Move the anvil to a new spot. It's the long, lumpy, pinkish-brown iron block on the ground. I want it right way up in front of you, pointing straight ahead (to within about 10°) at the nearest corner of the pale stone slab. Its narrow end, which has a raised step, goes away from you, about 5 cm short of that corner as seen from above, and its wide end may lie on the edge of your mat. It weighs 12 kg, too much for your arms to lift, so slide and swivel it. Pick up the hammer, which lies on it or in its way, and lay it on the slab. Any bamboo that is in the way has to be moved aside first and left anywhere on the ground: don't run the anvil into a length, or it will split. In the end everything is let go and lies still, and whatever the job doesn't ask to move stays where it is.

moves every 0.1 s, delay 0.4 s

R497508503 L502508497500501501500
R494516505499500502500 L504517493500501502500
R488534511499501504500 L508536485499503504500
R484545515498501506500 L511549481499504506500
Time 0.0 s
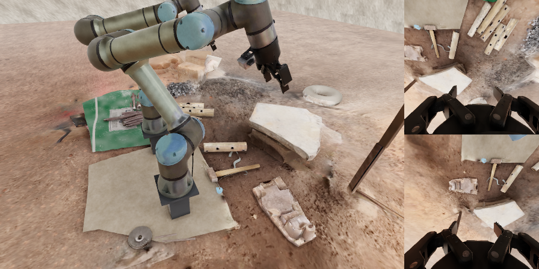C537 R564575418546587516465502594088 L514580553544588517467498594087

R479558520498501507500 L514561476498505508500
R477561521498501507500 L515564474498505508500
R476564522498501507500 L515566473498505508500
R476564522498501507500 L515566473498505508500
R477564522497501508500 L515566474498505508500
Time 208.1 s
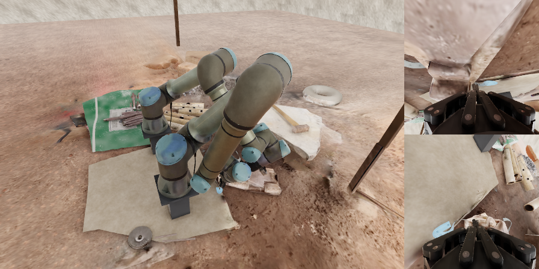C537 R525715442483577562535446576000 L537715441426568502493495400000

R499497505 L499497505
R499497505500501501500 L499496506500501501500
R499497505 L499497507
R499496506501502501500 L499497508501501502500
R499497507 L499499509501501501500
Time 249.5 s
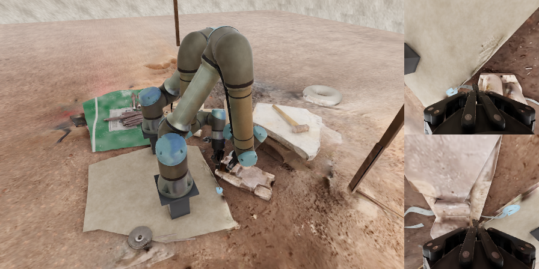C537 R532716453459591510453488413000 L521714455501594465548530582000

hold
hold
hold
hold
hold
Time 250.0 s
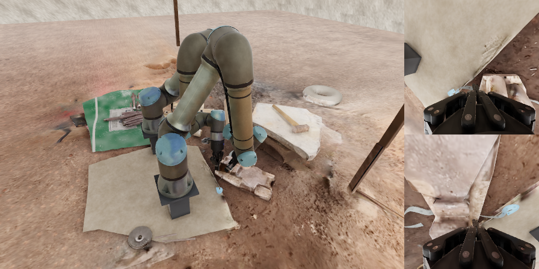C537 R532715453459591510453489413000 L520715453501594465548530582000

R500502500 L501497503
R499504500 L503495506
R499504500 L504493508501500499500
R499502500 L504493507
R500500502 L503495505
R501499503 L503497504
R502498504 L502498503
R503497504 L503498503
R502498503 L503499503
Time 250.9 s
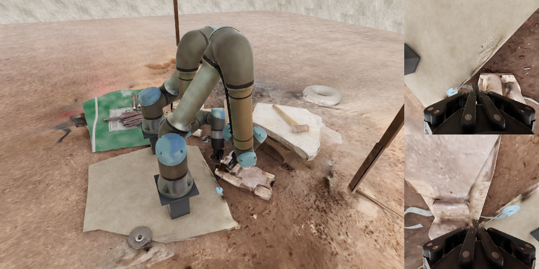C537 R532716453459591510453489413000 L521713455502594466548529583000

R502499502 L503499502
R502499502 L503499502
R502499502 L503499502
R502499502 L503500502
R502500502 L503500502
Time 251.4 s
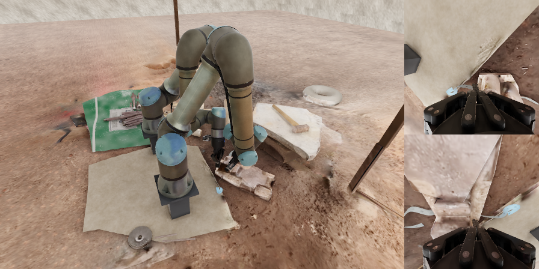C537 R532716453459591510453488413000 L521712456501594465549530582000

R502500502 L503500502
R502500502 L503500502
R502500502 L503500502
R502500502 L503500502
R502500502 L503500502
R502500502 L503500502
R502500502 L503500502
R502499503501501500500 L502499503
R503498504 L501499504501500498500
R503498505501502499500 L501499506502500497500
R503497506 L502499506502501497500
R503497507501502497500 L502499507503501497500
R503497508502502498500 L502498508503501497500
R503497508502502497500 L502498508504501497500
R502497509502502498500 L502498508503501497500
R502497508501502497500 L502499508503502496500
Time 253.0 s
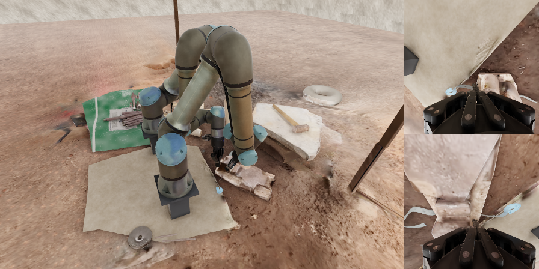C537 R533715454460591511451488413000 L521712458504594467550527582000

R500500500500500500500 L500500500500500500500
R500500500 L500500500500500500500
R499503493 L499499498
R499503496 L501499497
R499502496 L499499499
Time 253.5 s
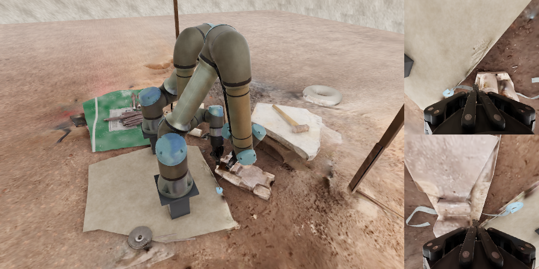C537 R533714456463592513449491415000 L522711460507595470553522582000

R498500498 L499499498
R498500498 L499500498
R498500498 L499499498
hold
hold
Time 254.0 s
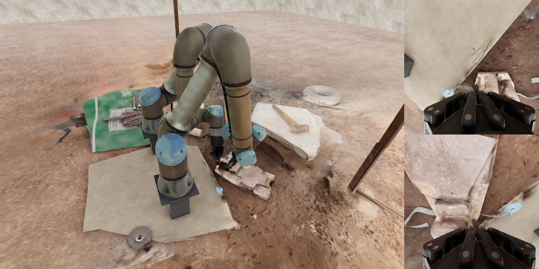C537 R533714454462592512449491414000 L521711460507595470553522582000

hold
hold
R501504503500501500500 L503503498498500502500
R501508506501502501500 L504506497496501504500
R501506507 L504506499497501504500
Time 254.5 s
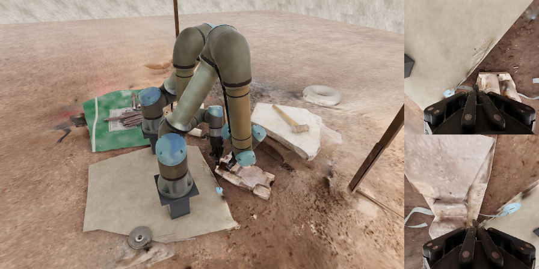C537 R533714454462592512449491414000 L521711459507595470553522582000

R501501506 L502502502
R502497505 L502499504
R503497505 L503498504
R502497505 L503498505
R502497507501501499500 L503499506502500498500
R502496508 L504499507503501497500
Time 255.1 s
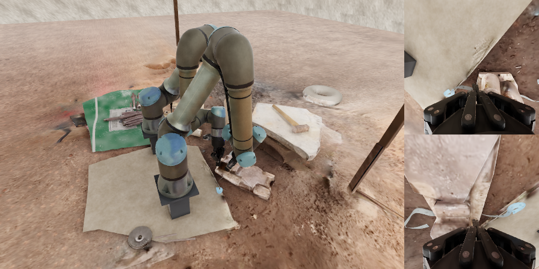C537 R533716456461591514448491415000 L522713459503594467552527581000

R502496509501502498500 L503499508504502497500
R502497509502503498500 L503499509503502497500
R502497508502503498500 L503499509503501497500
R502497508502503498500 L502499508503501497500
R502497508502502498500 L502499509504501497500
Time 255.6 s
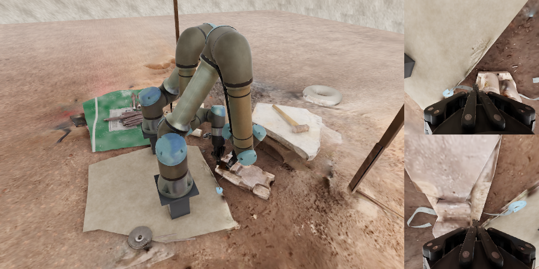C537 R533715457462591514447491416000 L523712461504595469554524581000

R502498509502502498500 L502500509504502497500
R500500500500500500500 L500500500500500500500
R500500500 L500500500500500500500
R499502492 L500501496
R499502495 L499501496
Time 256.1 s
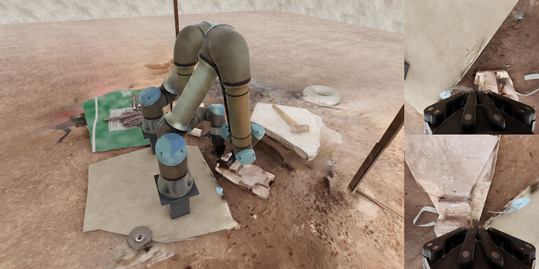C537 R534714459464592516444493417000 L523711464507596472557519580000

R499502496 L499500495
R498501499 L499500498
R498501498 L499500498
R498500498 L499500499
hold
